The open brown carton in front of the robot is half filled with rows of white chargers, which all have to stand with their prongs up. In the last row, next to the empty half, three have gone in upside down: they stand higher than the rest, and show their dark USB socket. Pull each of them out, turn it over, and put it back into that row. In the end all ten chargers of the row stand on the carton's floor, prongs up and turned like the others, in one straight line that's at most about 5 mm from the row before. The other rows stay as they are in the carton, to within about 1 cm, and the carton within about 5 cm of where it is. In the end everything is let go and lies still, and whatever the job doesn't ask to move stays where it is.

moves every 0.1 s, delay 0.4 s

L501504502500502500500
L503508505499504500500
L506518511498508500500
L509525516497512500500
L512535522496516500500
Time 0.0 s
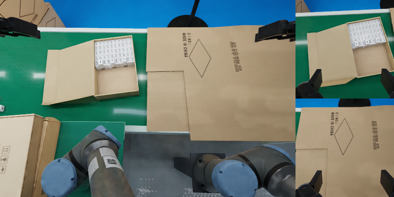C570 R585585322500588548600499500087 L416584325499586550600503496088

L514540525495519500500
L516548529494523501500
L517551531493525502500
L519556535493527503500
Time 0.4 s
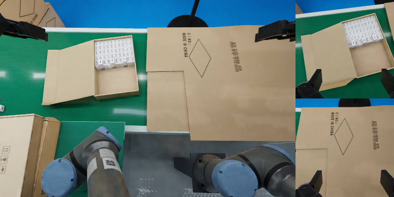C570 R585585322500588548600499500087 L419592330506588547598503482088

L520558536493528503500
L521562538494529503500
L521562538494529504500
L520561538495529505500
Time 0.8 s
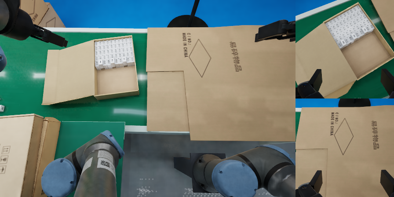C570 R585585322500588548600499500087 L425610341517592537589502454088

L520559538495529506500
L519557536495528506500
L518554535496527506500
L515550531497524505500
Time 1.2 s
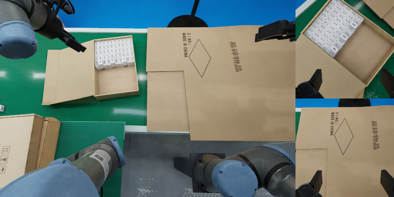C570 R585585322500588548600499500087 L432629353523594524569501428088

L514546529498522505500
L512538524498518504500
L511532521498516504500
L507522515499511502500
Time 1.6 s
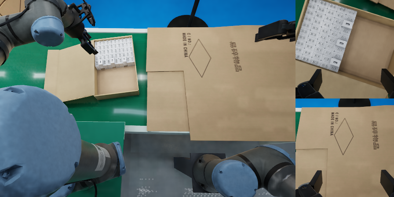C570 R585585322500588548600499500087 L439650366522597510540501408088

L505516511500508502500
L502507505500503501500
L501503502
hold
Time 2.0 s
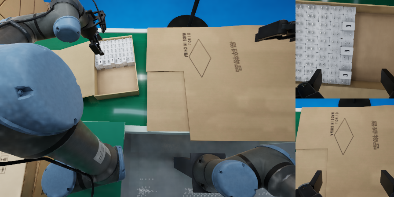C570 R585585322500588548600499500087 L443665375518598503516500401088

hold
hold
L498504500500500505460
L496507499500500510460
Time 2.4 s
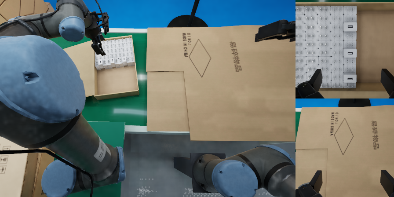C570 R585585322500588548600500500087 L444666377517599502514500401088

L491515498499500520460
L487520497499500527470
L484526496498500536484
L482528496499499539495
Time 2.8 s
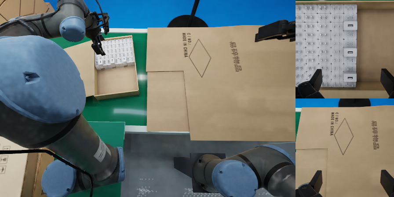C570 R585585322500588548600500500087 L443667377514599502514500401080

L482530495499498540500
L482530496499498539500
L485527496498498534500
L487523498499498530500
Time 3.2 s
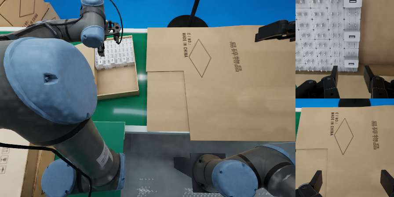C570 R585585322500588548600500500087 L438676376471596500513504401042

L492517498500498519500
L496513499500499511500
L499506500
L500502500
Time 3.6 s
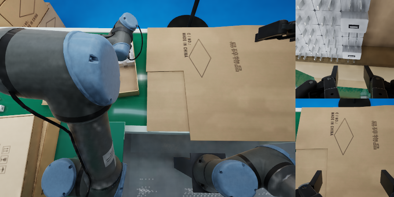C570 R585585322500588548600500500087 L432686374432574498513509401042

hold
hold
L500502500
L501504501
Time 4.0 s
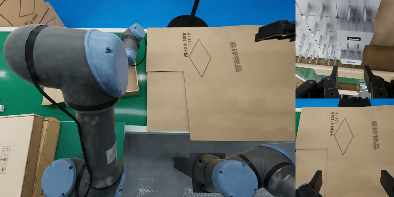C570 R585585322500588548600500500087 L430689374426567497513510401042

L500507500
L500509500
L500509498
L500509496
L500507496
L500507497
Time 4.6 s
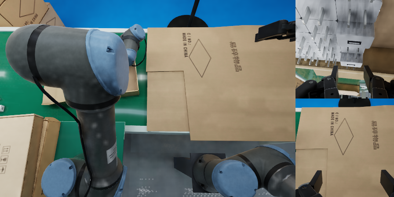C570 R585585322500588548600500500087 L431690374426567497513510401042

L500505498
L500504498
L501502499500500499460
L501502499500500499460
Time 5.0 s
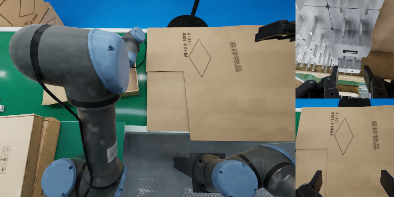C570 R585585322500588548600500500087 L431693373426567497513510401042

L500501499500500499460
L500500499500500500465
L499500499500500500465
L498500499500500500465
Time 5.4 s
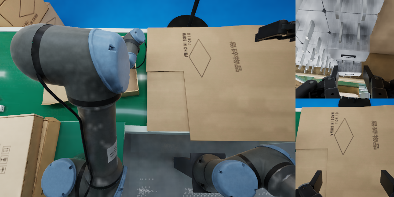C570 R585585322500588548600500500087 L431694373426567497513510401036

L496499500
L496499500
L498497500
L500494500
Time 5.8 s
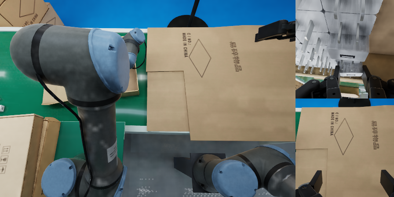C570 R585585322500588548600500500087 L431694373426567498513510401036

L501488499
L502484499
L502480499
L501479499
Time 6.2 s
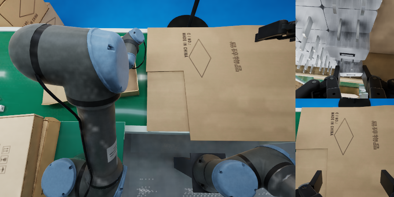C570 R585585322500588548600500500087 L430694372426568497513510401036

L501479498500500499490
L503480497500500498490
L507486493500501490490
L510490489501502483490
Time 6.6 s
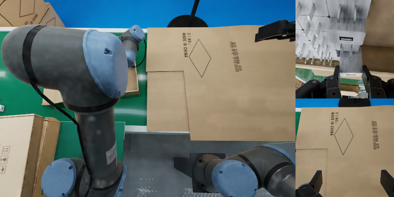C570 R585585322500588548600500500087 L430687372426567497513510401036

L515497485501503472490
L518502484502503466490
L520509482502502458490
L521513481503502455490
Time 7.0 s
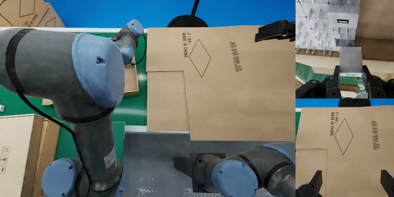C570 R585585322500588548600500500087 L432683370431573497513509401036

L521516481503502453490
L521518482504502453490
L519521484504501454490
L517522486504500455490
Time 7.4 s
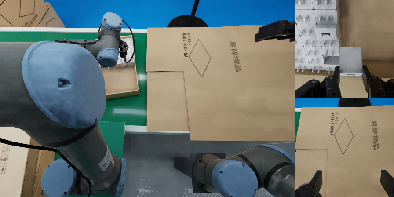C570 R585585322500588548600500500087 L440685362478597501513504401036

L513523490503500461490
L509523493503500466490
L505522496502500477490
L502521498502500484490
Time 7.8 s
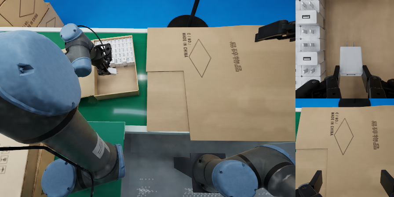C570 R585585322500588548600500500087 L446691357529595505513501401036

L501517500501500493490
L499515501501500497490
L499508501
L499505500
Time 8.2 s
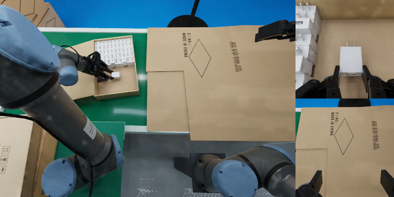C570 R585585322500588548600500500087 L450700354564577508513499401036

L500501500500500500515
L499501500500500500515
L501500501499500504515
L503499501499500507510
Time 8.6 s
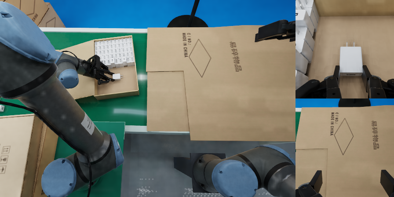C570 R585585322500588548600500500087 L450704354567574508513500401036

L507497502498500516500
L509496501498500522500
L513497502496501530500
L514498502496501534500
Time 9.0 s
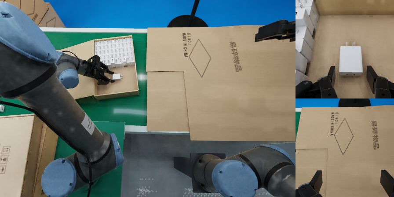C570 R585585322500588548600500500087 L450704354565575508513499401050

L516498504495500537500
L516498504496500539500
L516498504496500538500
L515499502496501537500
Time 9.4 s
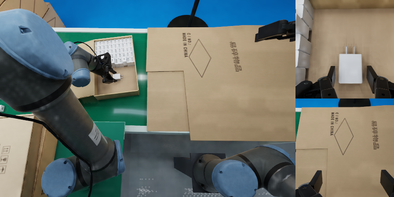C570 R585585322500588548600500500087 L454704354541591504512499401050

L513499502496500532500
L512499503496500529500
L509500502498500520500
L507500502499500514500
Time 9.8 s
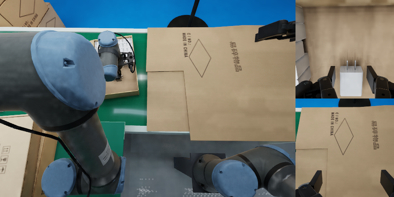C570 R585585322500588548600500500087 L460703355488599498513499401050

L503500500499500506500
L502499501499500503500
hold
hold
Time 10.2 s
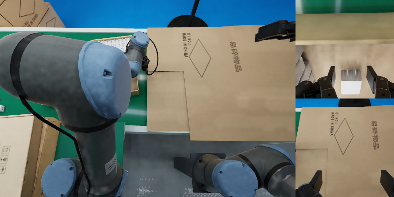C570 R585585322500588548600500500087 L463703356461592495513499401050

hold
L499501501500500503474
L499502500500501506474
L498504500499501511475
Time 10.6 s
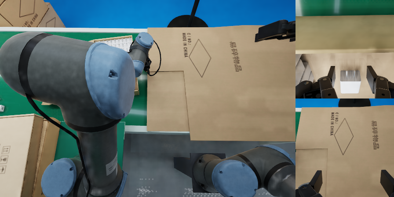C570 R585585322500588548600500500087 L464703356458590494513499401050

L497504499499502514490
L497504500499501513500
L498503499499501511500
L499502500499500505476
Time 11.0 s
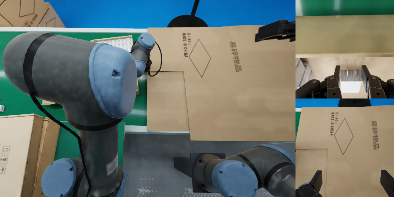C570 R585585322500588548600500500087 L463704356453588494512499401029

L499501500499500502476
L499500500500500500477
L499500500500500500486
L499496500500500500486
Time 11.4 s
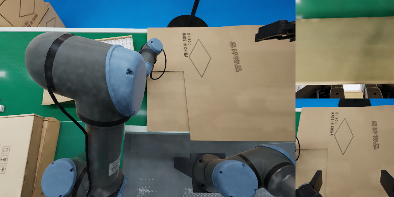C570 R585585322500588548600500500087 L463705356440580493511500401024

L499493500500500499486
L495486499501500492490
L490482499502500485490
L483477500503499474490
L478477501504499468490
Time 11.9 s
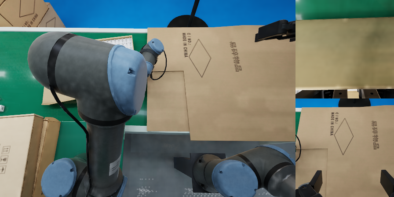C570 R585585322500588548600500501087 L462705356440580493511499401014

L472478504505499460490
L470481506506499456490
L468486509506499452490
L467491510506499451490
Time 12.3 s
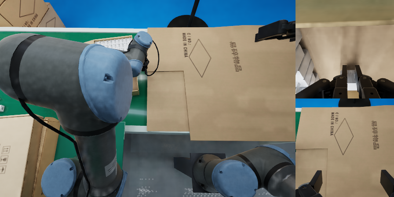C570 R585585322500588548600500501087 L457697355465593495511499401014

L467497511506499453490
L468499511506499454490
L472501510506499460490
L474501510505499464490
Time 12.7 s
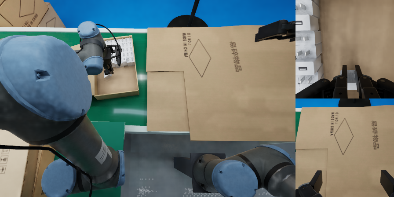C570 R585585322500588548600500501087 L446692358523597502512499401014

L482501507503499476490
L486501505502500483490
L495501502501500493490
L497501501501500496490
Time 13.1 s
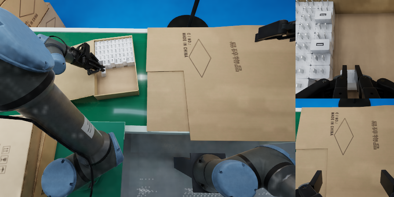C570 R585585322500588548600500501087 L436692362569572508512500401014

hold
hold
hold
hold
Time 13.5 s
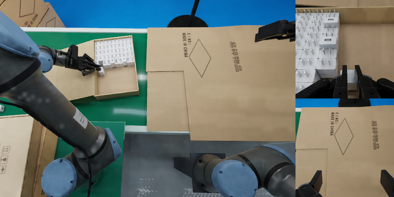C570 R585585322500588548600500501087 L432692363579561510513499401014

L500500501
hold
L500500503
L500500504
L500500506
L499500507
L499500510
L499499512
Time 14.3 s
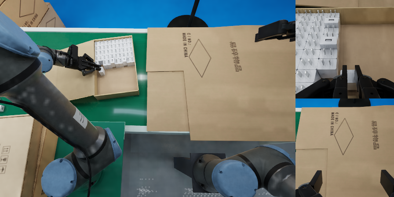C570 R585585322500588548600500501087 L432692364579560510513499401014

L499499514
L498500515
L498501515
L498500515
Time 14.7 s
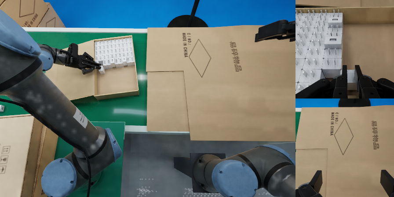C570 R585585322500588548600500501087 L432692366579560510513500401014

L499500511
L499500509
L500500504
L500500503
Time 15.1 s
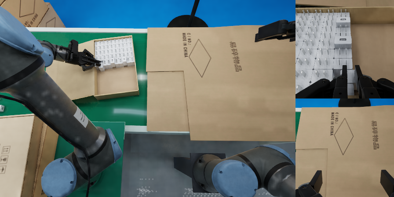C570 R585585322500588548600500501087 L431692372579560510513499401014

hold
hold
hold
hold
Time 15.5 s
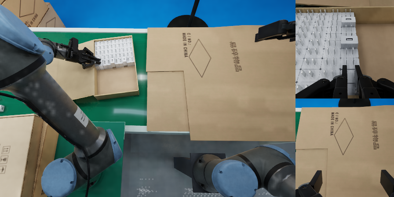C570 R585585322500588548600500501087 L431693374579560510513499401014

L500499500500500501514
L500499500500500501512
L500495500500500501512
L501492500500500500505
L503488500500500507500
L505488501499500513500
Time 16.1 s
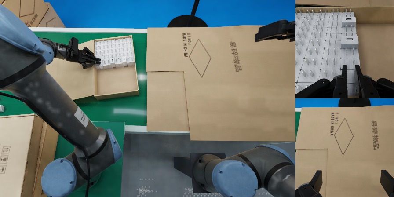C570 R585585322500588548600500501087 L431693374579561510513499401021

L508491501498500524516
L510495501498500529516
L513498501498499537515
L514499501497499541500
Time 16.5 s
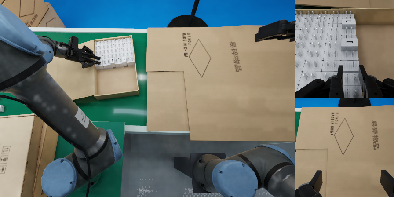C570 R585585322500588548600500501087 L432689374574567510513500401026

L516500502497498545500
L516500502497498547500
L516498503497498548500
L516498503497497548500
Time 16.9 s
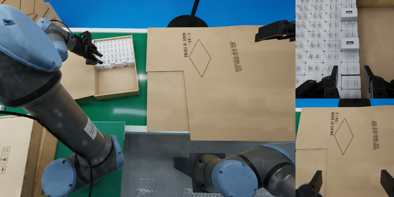C570 R585585322500588548600500501087 L435688375546589508513502401042

L516499502497497545500
L515500502498497543500
L513500502498497537500
L512500502498497532500
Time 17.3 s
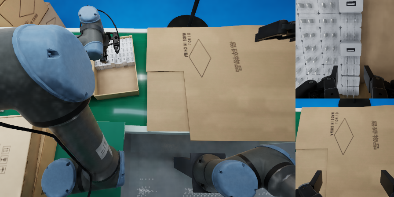C570 R585585322500588548600500501087 L441688375488599504513505401042

L508501501498498522500
L506501501499499516500
L502501500500499507500
L501500500500499503500
